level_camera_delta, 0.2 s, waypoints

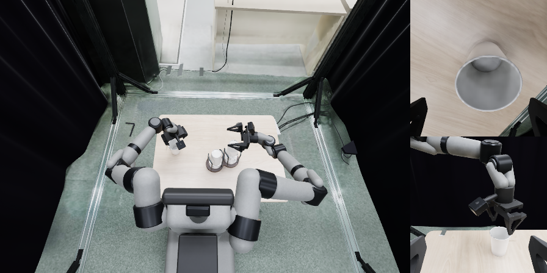R 135 947 550, -100 0 0, 0 0 100, 89. L -152 1126 628, 2 100 1, -88 2 -48, 89. Camera 1262, 1 86 50, 100 -2 0

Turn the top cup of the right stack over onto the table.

R500500500500500500501 L495484502500498502501
